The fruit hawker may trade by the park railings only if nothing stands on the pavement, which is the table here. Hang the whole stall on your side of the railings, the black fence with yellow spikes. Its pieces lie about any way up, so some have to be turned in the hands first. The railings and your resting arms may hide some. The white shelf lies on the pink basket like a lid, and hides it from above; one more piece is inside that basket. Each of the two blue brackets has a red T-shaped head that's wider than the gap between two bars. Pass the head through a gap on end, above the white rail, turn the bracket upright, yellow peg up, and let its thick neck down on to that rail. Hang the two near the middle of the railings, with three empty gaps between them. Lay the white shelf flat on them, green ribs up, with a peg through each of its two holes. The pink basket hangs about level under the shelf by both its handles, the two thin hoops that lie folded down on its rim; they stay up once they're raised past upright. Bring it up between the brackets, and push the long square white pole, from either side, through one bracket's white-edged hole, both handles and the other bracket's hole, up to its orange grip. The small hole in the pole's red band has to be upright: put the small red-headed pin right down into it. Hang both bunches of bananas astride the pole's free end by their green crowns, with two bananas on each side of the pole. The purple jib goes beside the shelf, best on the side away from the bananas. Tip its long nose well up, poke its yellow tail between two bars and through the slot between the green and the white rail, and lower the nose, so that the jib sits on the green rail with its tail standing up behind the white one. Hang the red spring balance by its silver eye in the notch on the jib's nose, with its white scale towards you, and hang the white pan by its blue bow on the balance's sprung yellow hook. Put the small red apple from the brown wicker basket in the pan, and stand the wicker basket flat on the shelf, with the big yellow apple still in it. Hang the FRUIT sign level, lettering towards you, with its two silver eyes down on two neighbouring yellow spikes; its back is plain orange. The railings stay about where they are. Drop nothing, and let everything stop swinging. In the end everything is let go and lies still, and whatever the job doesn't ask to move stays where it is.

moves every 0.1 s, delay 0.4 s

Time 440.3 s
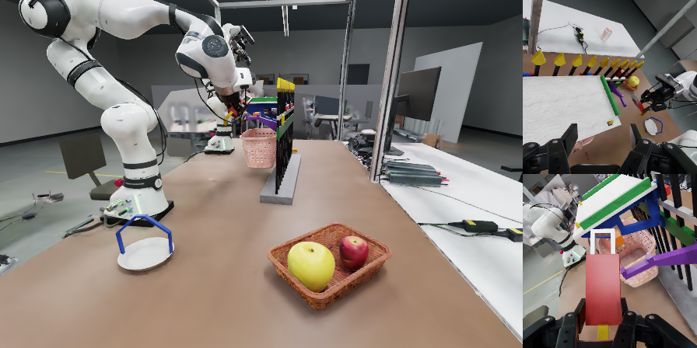C519 R471519512501551586585545472044e354451456 L477462606534556425446446436070e393455753

R506470528511493496490 L500509491494506491500
R507470529511492496490e523491487 L501509491494506491500
R508469531512492496490e526490488 L502508490493506490500
R508465536513491495490 L500507487492507489500
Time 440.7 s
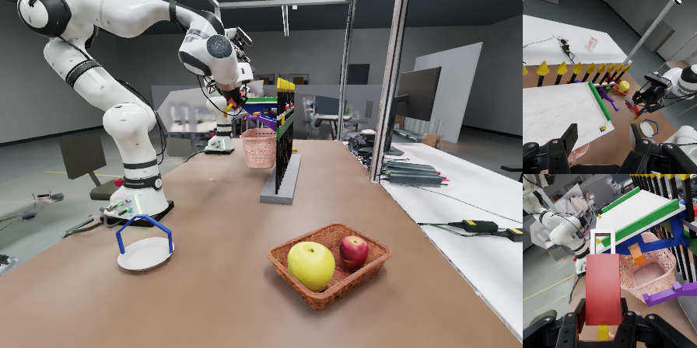C519 R470511521497543590588545482044e355451454 L474461602534548419435449443070e397454755

R508472528510493496490 L501509491494505492500
R509471529511493496490 L501509490494505492500
R510469531512492496490 L502508490493505490500
R510465536513491496490 L501507488492507488500
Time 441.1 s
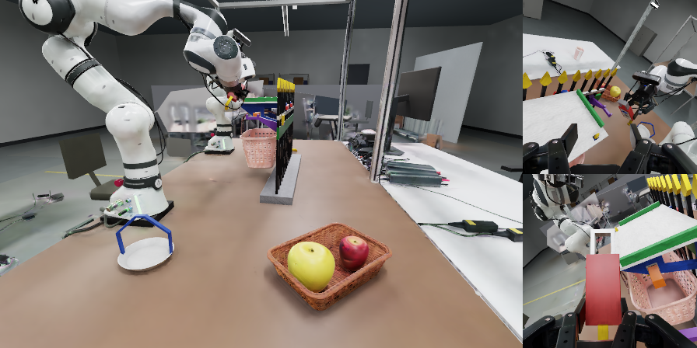C519 R469503530491535593590543492044e358450451 L473461597532539414425454452070e403452755

R511473529510493497490 L502509492494505492500
R513474531510493496490 L502510491495505492500
R514472533511492496490 L502509491494505490500
R513469537512492496490 L501507491494505489500
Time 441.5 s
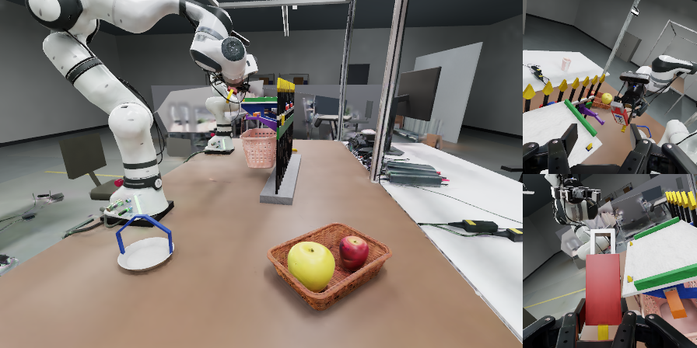C519 R468495539485526595591541503044e363448450 L471460592528530409417459461070e413449755

R513475531510493496490 L501509493495504491500
R514479529510494496490 L503509498497502494500
R515481525509494496490 L505507504498500497500
R515482523509495497490 L506505507
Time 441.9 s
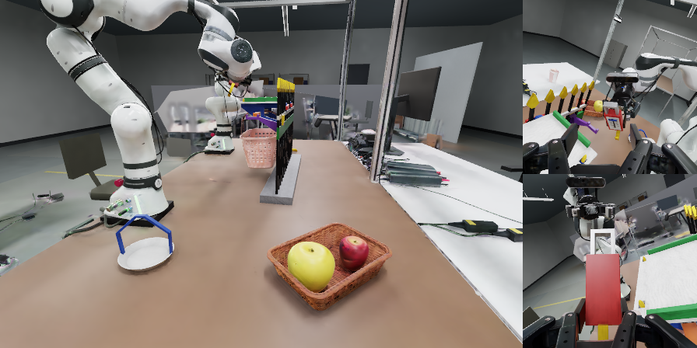C519 R468489546480519596591539511044e369446451 L470461588524524406412464468070e423447753

R514484521508496497490 L506504509
R513486519507496497490 L506505509
R512488516506497497490 L504505508
R512488514505497498490 L502505507
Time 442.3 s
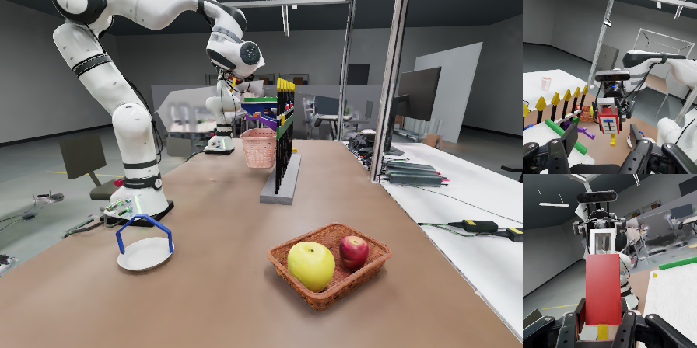C519 R469483555474512596591535521044e376444452 L469462584522520404409468473070e431447750

R511489513505498498490 L500502506
R511489513505498498490 L499500505
R511490513505498498490 L500499503
R510491511505498498490
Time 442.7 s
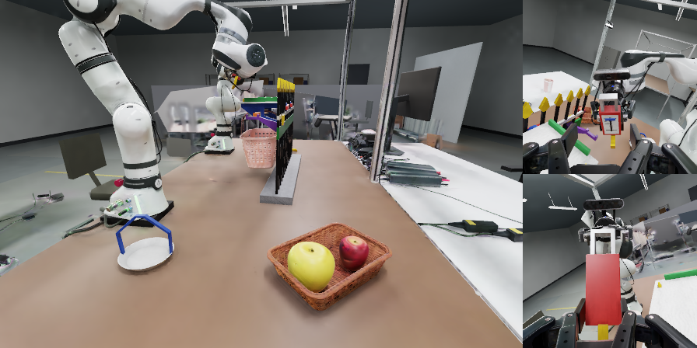C519 R470481559470508595591534525044e381443454 L471463586523519405409469472070e432447751

R510493508504499498490
R509495506503500498490
R509495505503500498490
R508495505503500498490
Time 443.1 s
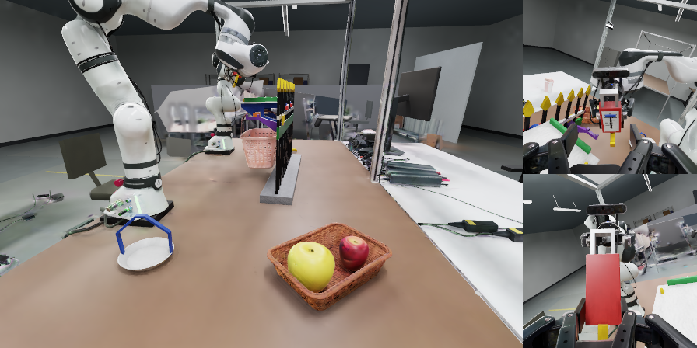C519 R471479561469506595590533528044e383443455 L471463587523519405409469472070e432447752

R508495505503500498490
R507496504
R506498503
R504499501
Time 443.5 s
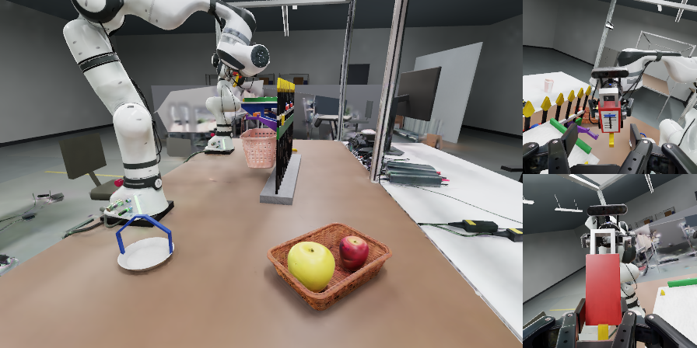C519 R471479561468506595590532528044e384443456 L471463587523519405409469472070e432447752

R502499499
hold
R499499498
R498499499
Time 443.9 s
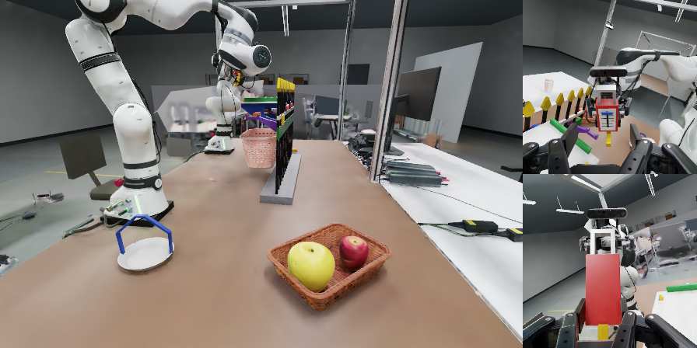C519 R473478563468505595591530529044e386443456 L471463587523519405409469472070e432447752

hold
hold
hold
hold
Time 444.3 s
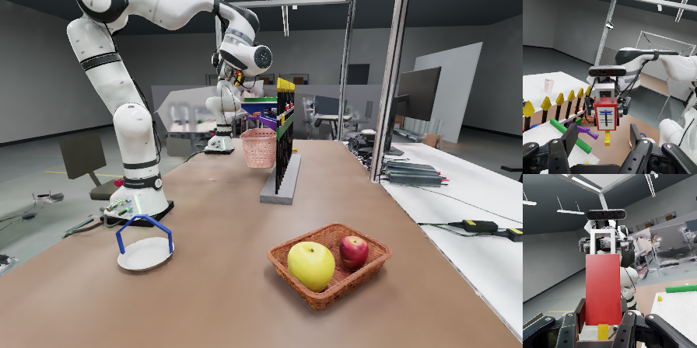C519 R473478563468504595591530529044e386443456 L471463587523519405409469472070e432447752

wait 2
L504501485500499499500
L508504471
L508504469499499499500
L508504463
R500502499 L506502463497499499500
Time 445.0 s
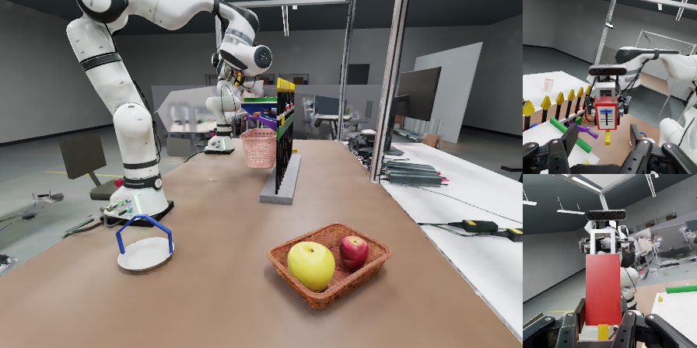C519 R473478563468504595591530529044e386443456 L471463587523519405409469472070e432447751

R500502499 L505500468496499500500
R500502499 L504498471496499501500
R500502499 L503497475496499501500
R500502499 L503496478496499501500
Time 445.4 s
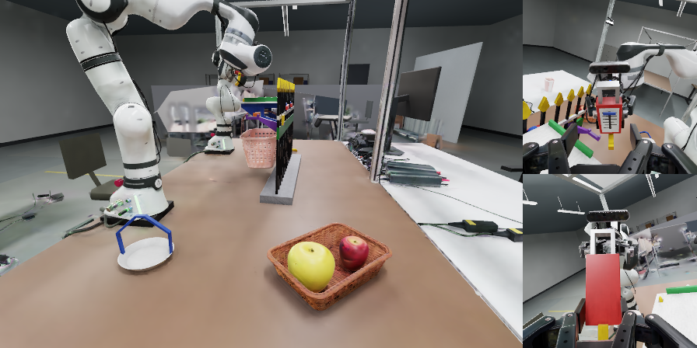C519 R473477563468504595591530529044e386443456 L474466579523521405409471471070e435445743

L502495481496499501500
L501495485497498502500
L500495487497499502500
L499495488497499502500
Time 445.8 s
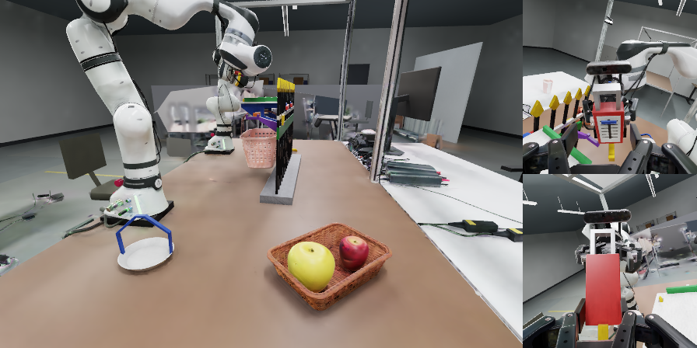C519 R473477563468504595591530529044e386443456 L475468572523520405408472472070e438443735

L499496488497499502500
L499496488497499502500
L499496489496499502500
L498495492496499502500
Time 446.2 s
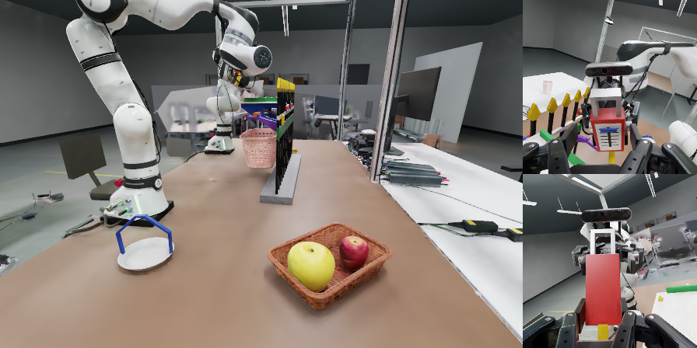C519 R473478562468504595591530529044e386443456 L476468568524520405408472471070e438443731

L498495494496499501500
L497494496497499501500
L497494497497499502500
L497494498497499502460
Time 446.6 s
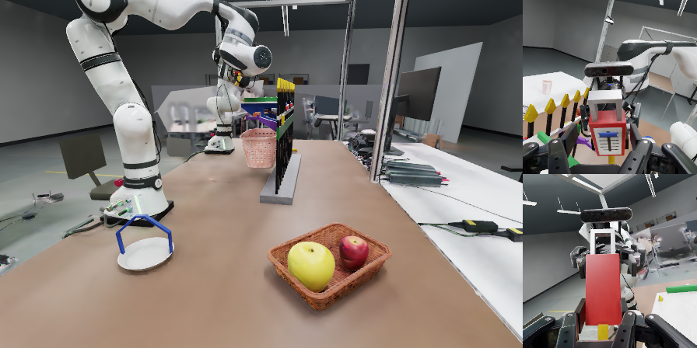C519 R473478562468504595591530529044e386443456 L477468566524520405408472471070e438443728

L497495498497499502460
L496496498497500501460
L496497498498500501460
L500499499499500501460
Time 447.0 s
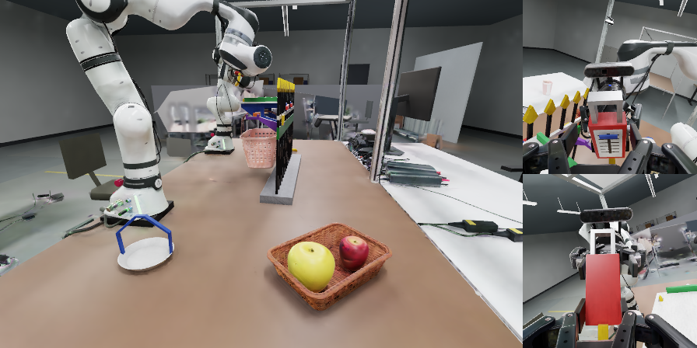C519 R473478562468504595591530529044e386443456 L477468565524520405409472471067e438443727

R499501502 L501500500499500501460
R499501502 L501500500499500501460
R499501502 L501500500500500500460
R499501502
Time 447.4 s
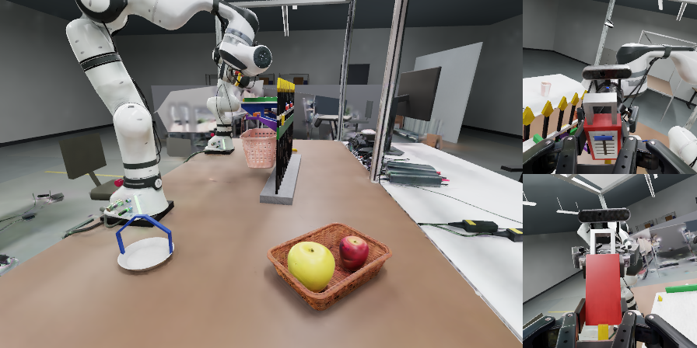C519 R473477562469504595591530529044e386443456 L476467565524518405409471471045e438442727

R499501502
R499501502
R499501502
R499501502
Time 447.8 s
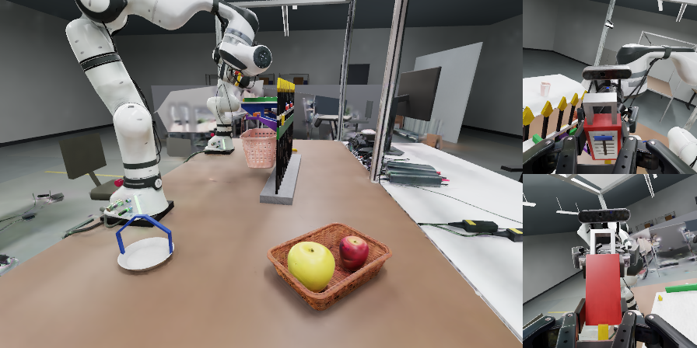C519 R473478562469504595591531529044e386443456 L476467565524517405409470472045e439443727

R499501502
R499501502
R499501502
R499501502
R499501502
R499501502
R499501502
R499501502
R499501502
R499501502
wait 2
R500500500500500500525
R500500500500500501525
R500499500500500501525
R503499498500501501518
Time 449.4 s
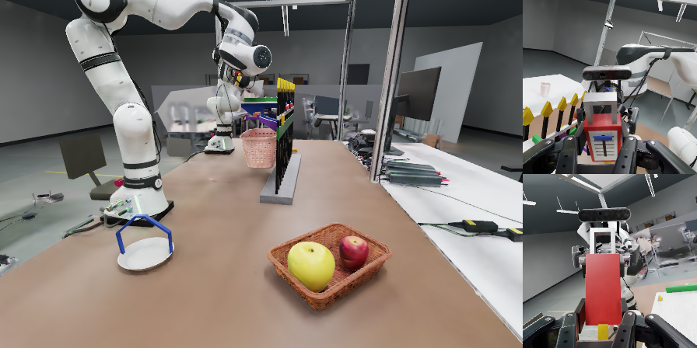C519 R473478562469504595591530529044e386443456 L476467565524517405409470472045e439443727

R507499494500502501508 L498498500
R508499493 L497498500
R508499493 L497498500
R506499495 L497498500
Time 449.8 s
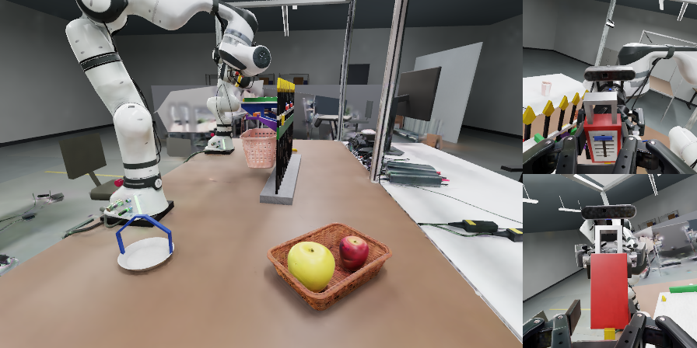C519 R471478564467505594591529530069e386443456 L477468565525518405409470471045e438442727

R503499497 L497498500
L498498500
L499498500
L499499500
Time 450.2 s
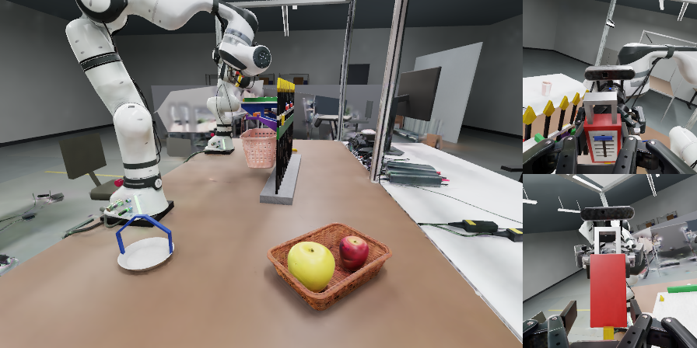C519 R473478563468504595591529529069e386443456 L477468565524518405409470471045e438442727

R501499494
R504499487
R508498474
R509497466
R507495464
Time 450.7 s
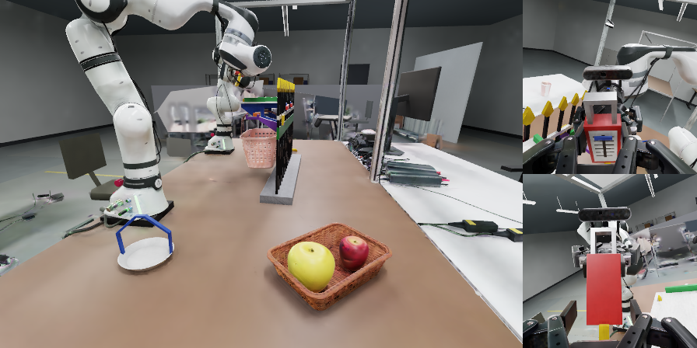C519 R473478562469504595591530528069e386443456 L476467565524518405409470471045e438442727

R503495474
R501496479501497501500
R499496483501496501500
R499496483501496501500
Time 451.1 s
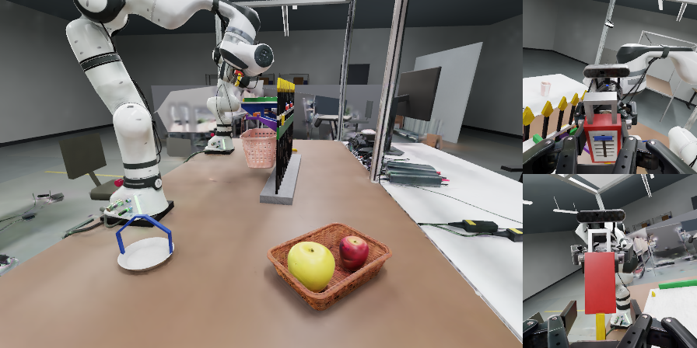C519 R477478554471505596592530526069e386443455 L476467565524518405409470471045e438442727

R500497484501497500500
R501497486500497500500
R501498488500497500500
R500497489501497500500
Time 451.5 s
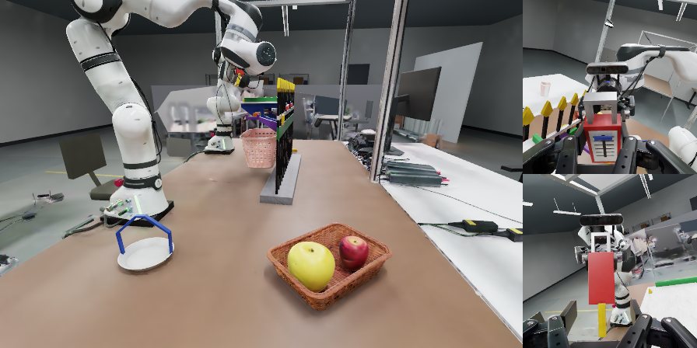C519 R478478549471505596592530526069e386443455 L476467565524518405409470471045e438442727

R500498489501496501500
R500498489501496501500
R500499492500496501500
R500499495500497501500
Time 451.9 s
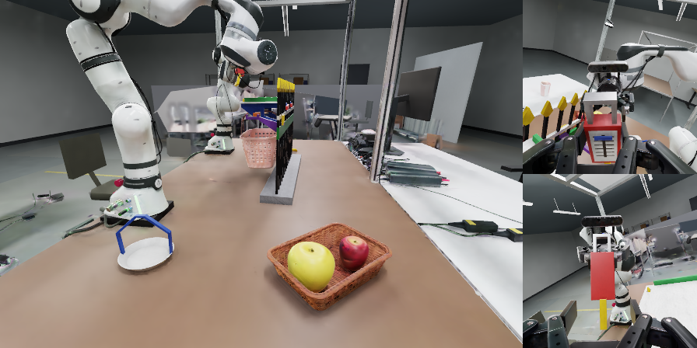C519 R480477545471505596592530526069e386443454 L476467565524518405409470471045e438442727

R499499498500497501500
R499499499501497500500
R499499499501497500500
R499499499501497500500
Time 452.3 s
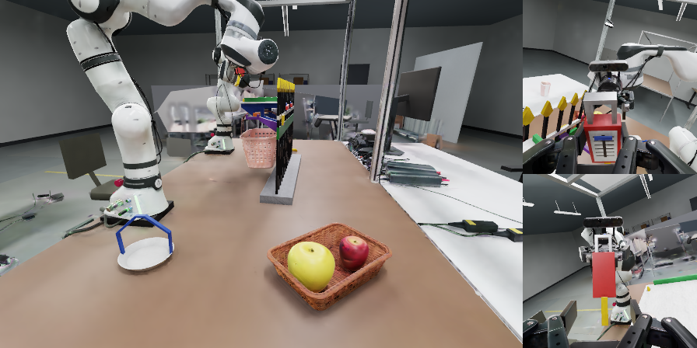C519 R480477543471505596592530526069e386443454 L476467565524518405409470471045e438442727

hold
hold
hold
hold
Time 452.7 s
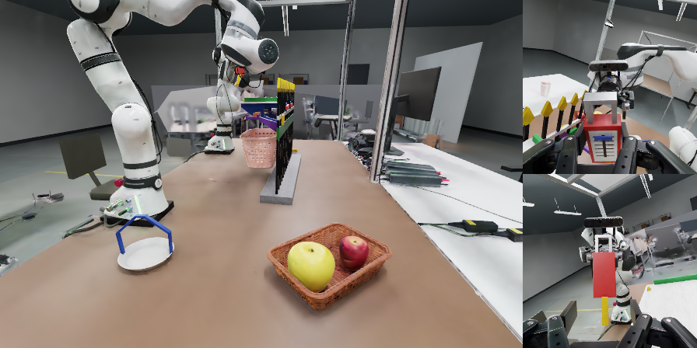C519 R480477543470504595591530527069e387443454 L476467565524518405409470471045e438442727

hold
hold
hold
hold
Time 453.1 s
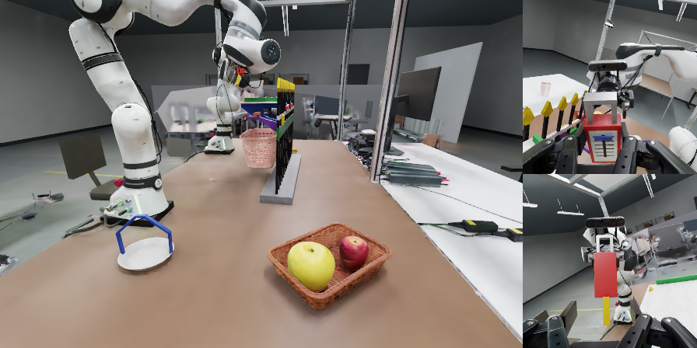C519 R480477542469504595591531529069e388443455 L476467565524518405409470471045e438442727

R494507487495503498500 L502501501504503501490
R490514474491506496500 L504503501509506503490
R488515468489509496500 L505503501512508503490
R485516464488512495500 L501502497514508502490
R482518463486514495500 L497502493516508502490
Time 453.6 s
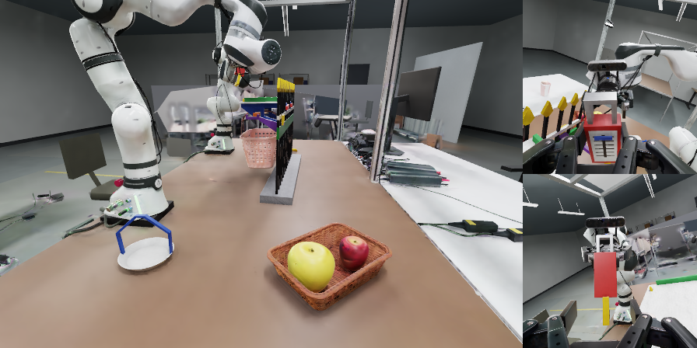C519 R480477542468505595591530529069e388443455 L476467565524518405409470472045e439443727

R482518466487514496500 L494504489515507501490
R481519466486514496500 L492508483517504500490
R481522465486515496500 L491512477518502500490
R483522469486514496500 L492514475518500499490
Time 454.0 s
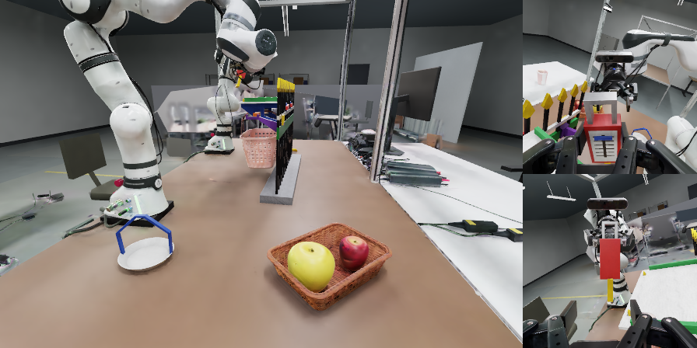C519 R478483531474519595594528520069e379444452 L477469564516530406409469474045e441443730

R483523468486515496500 L493521469519496499490
R483524467485515496500 L494527465520493499490
R485523470487514496500 L497529465519491498490
R485523468486515495500e445529504 L499534463519489498490
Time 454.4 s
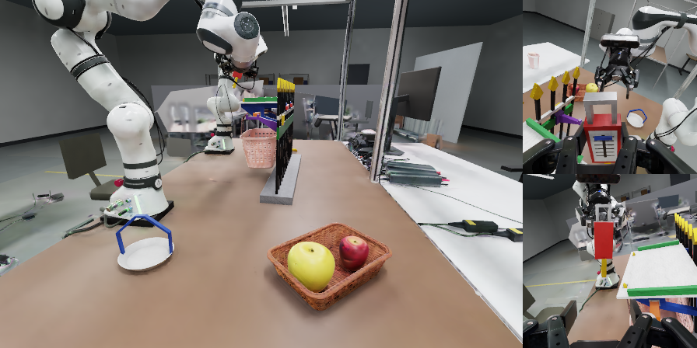C519 R475487520484531594597525509069e367447451 L473470562510543410407471476045e440443730

R485524466486515495500e445532507 L501538462518487497490
R486523469487515495500 L503537464517486497490
R486522468487515494500 L504539464515484496490
R487524466486515494500 L506541464515483495490
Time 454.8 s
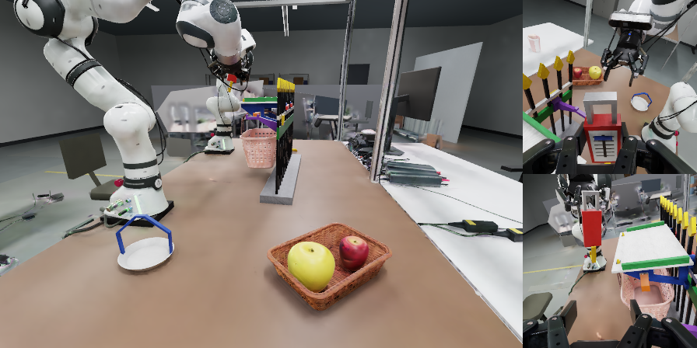C519 R470493508496546589598520495069e353452452 L467476554512559420408477469045e434442720

R488523469487514494500 L508539467513483495490
R489524468487515493500 L510541468511481494490
R489525466486515493500 L512543468510480493490
R490524468487515493500 L513541472509481493490
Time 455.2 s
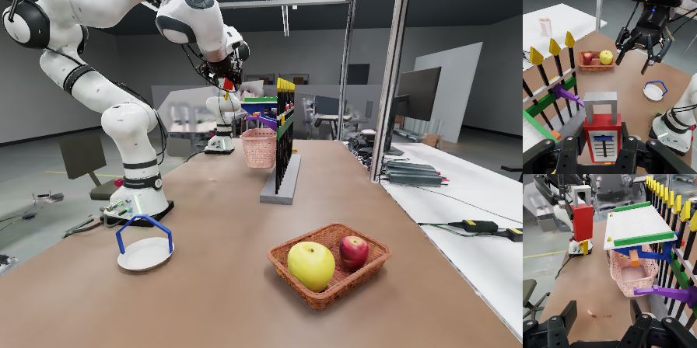C519 R466499496507559581598513483069e342459455 L463486545522569431411485457045e431443707

R494517480491512495500e470533516 L513543471507479492490
R498511492495509496500e479524508 L514545472506478490490
R502507500498506497500 L515538476504480491490
R505506503499505498500 L517540476502479490490
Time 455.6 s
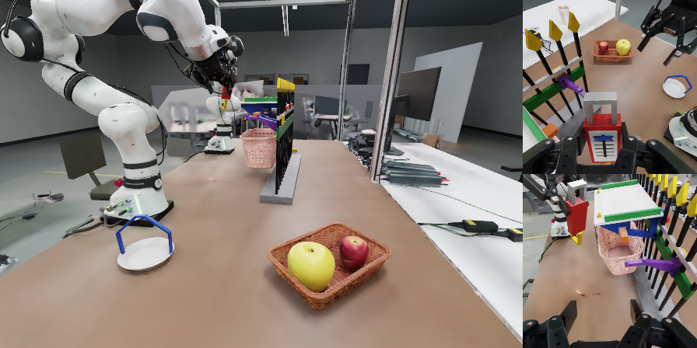C519 R462505485517569571596505472069e333466461 L462497538534575443417495444045e428446695

R506506503500505498500 L521541477501477488490
R506506503500504499500 L522532482500480490490
R504504503500503499500 L522535481499479488490
R502501504 L525537482497477487490
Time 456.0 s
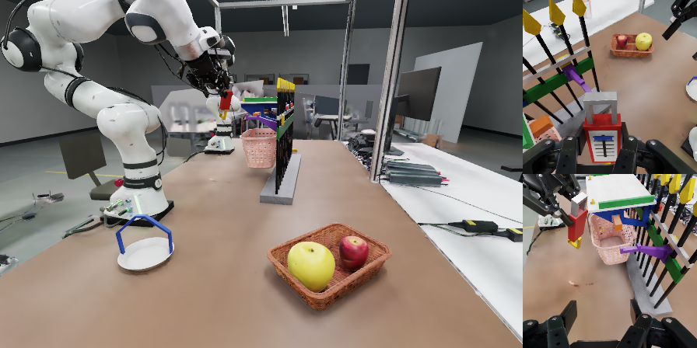C519 R460506482522571567595501468069e329471464 L461507533546575452426502433045e426451685

R501499503 L528539483495475485490
R500498503 L529540483493475484490
R500498502 L525530486494480487490
L526525488493482487490
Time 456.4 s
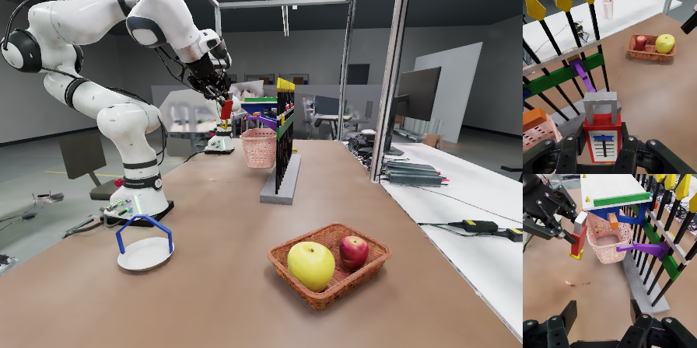C519 R461508482524571566594500465069e328472464 L463518529560571463441508420045e421458673

L527520491493483488490
Re502498506 L528517493493483488490
Re502497506 L524514495494487490490
L523513495495488490490
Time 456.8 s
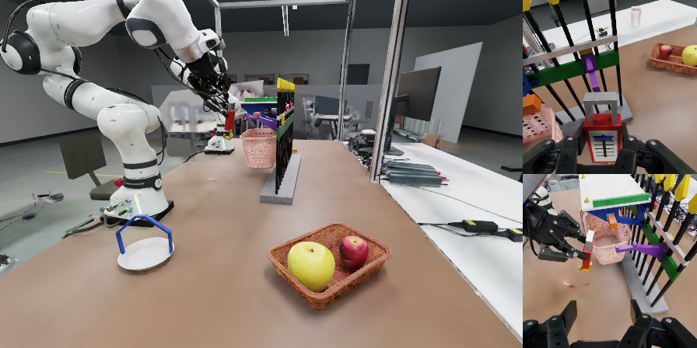C519 R461508483525571566593500465069e327473464 L466528526572563472457509410045e416467664

L522512497495489490490
R501501498 L522511498495489491490
R501501498 L522511499495490491490
R500501498 L521512499496490491490
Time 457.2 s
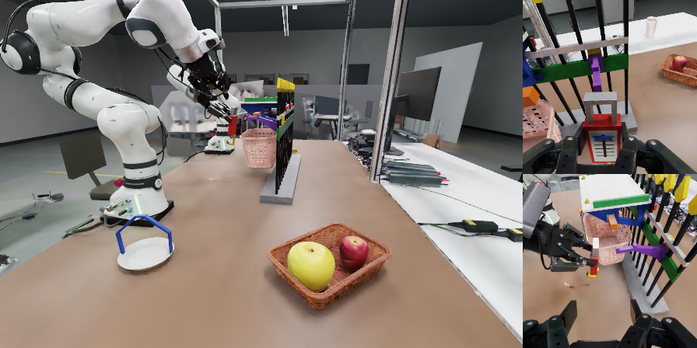C519 R461507483525571566594500465069e327473464 L469532524579557477468507406045e414474658

L521512500496490491490
L520511500496491491490
L519508500497493492490
R498499500 L517506500498494493490
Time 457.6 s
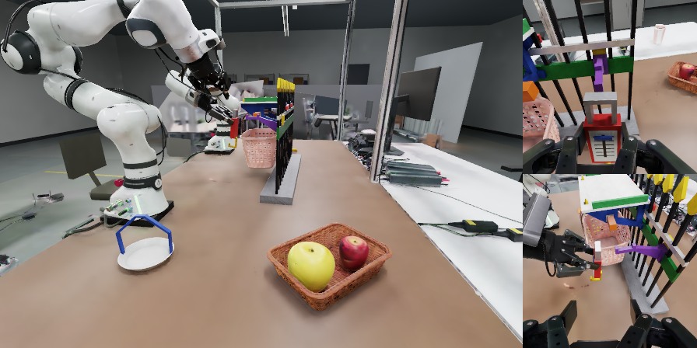C519 R462508483525571566593500464069e327473464 L471534524582554480474505404045e413478655

R498499501 L517504501498495494490
R499498500 L516503502498495495490e507510493
R499498500 L516503503499495495490
R500498500 L516504503499496496490
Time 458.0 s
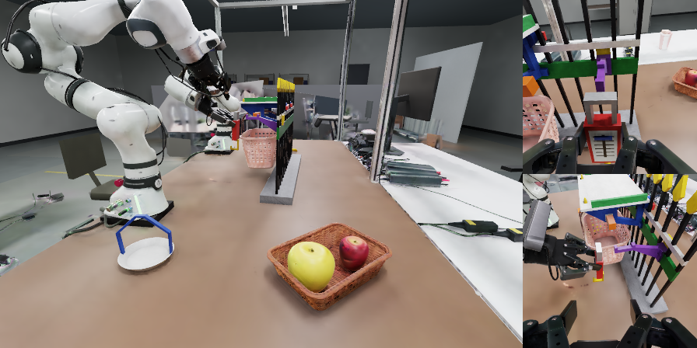C519 R462508483525571566593500464069e327472465 L472537523585551483478504402045e412481653

R500498500 L513507501499497497490
L510506500
L505504500
hold
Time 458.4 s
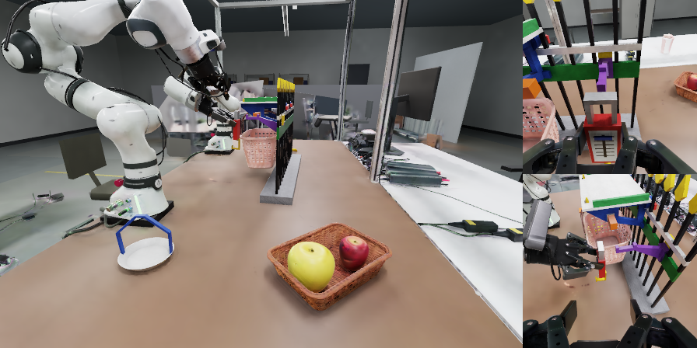C519 R461508483525571566594500465069e327472465 L474536524587548485481503402045e413483652

L498498500
L497498500
L498499501
hold
